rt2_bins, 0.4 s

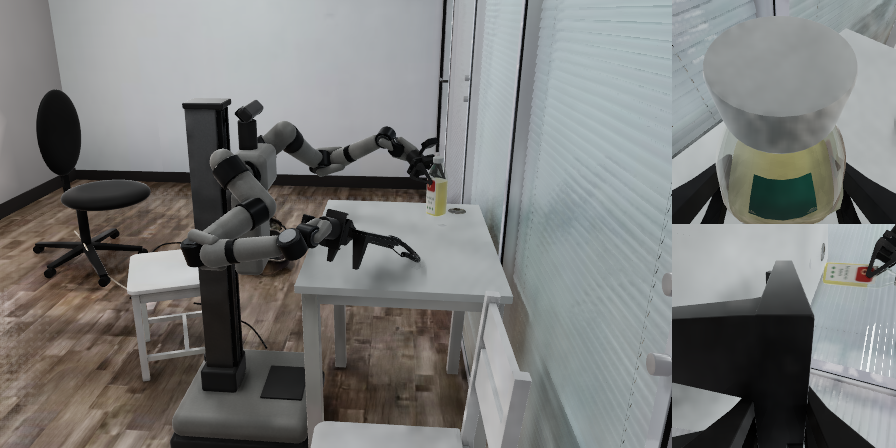R 380 -281 148, 50 77 -39, 20 34 92, 25. L 642 140 191, 60 -65 -46, -74 -68 -1, 60. Base. Camera 486 -1827 740, -9 94 -34, 100 9 0

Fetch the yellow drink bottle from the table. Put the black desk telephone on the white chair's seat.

0 123 80 121 128 131 90 255 113 98 124 128 131 106 203 128 128 128
